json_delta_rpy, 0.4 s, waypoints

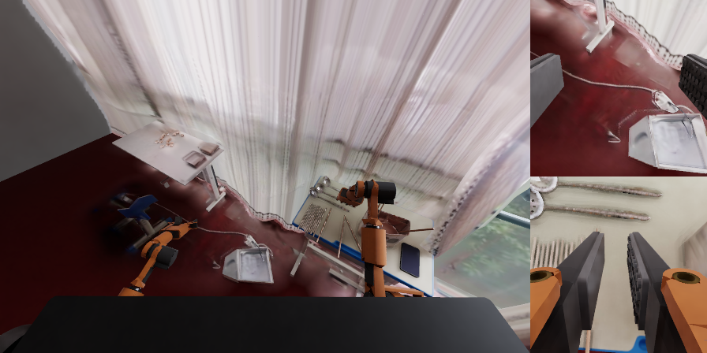R 580 -369 194, 48 -26 -83, -49 -87 -1, 15. L 553 401 70, 74 2 -67, 2 -100 0, 72. Base. Camera 56 1 883, 71 1 -70, 0 -100 -1

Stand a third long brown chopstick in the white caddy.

{"right": {"position": {"x": 9.9, "y": 30.0, "z": -40.0}, "rotation": {"roll": 7.2, "pitch": 14.1, "yaw": -0.8}, "grip": 0.23}, "left": {"position": {"x": 0.0, "y": 0.1, "z": 0.2}, "rotation": {"roll": 0.1, "pitch": 0.0, "yaw": -0.1}}}
